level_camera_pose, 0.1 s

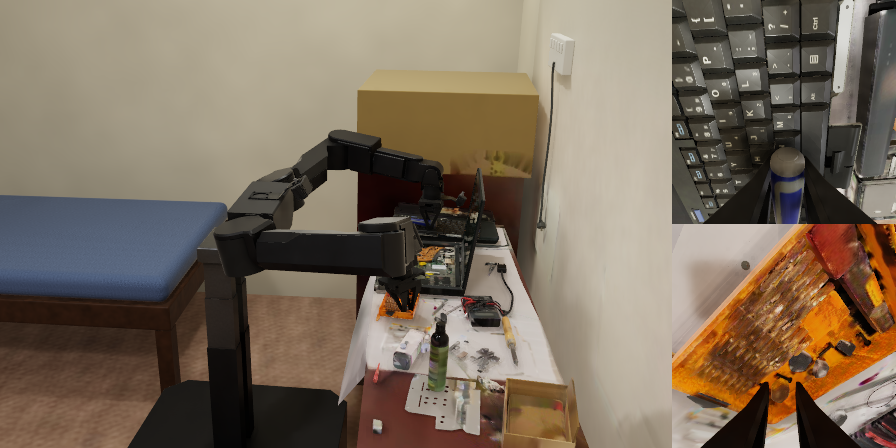R 176 789 1556, 19 98 -4, 82 -14 56, 20. L 298 753 2061, 0 100 0, -28 0 -96, 22. Base. Camera 807, 0 34 94, 100 0 0
R544697639519598496582486556020 L574688765500600500472500404022 B500500500

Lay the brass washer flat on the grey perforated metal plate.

R544698639519598496582486555021 L574688766501600500472500404000
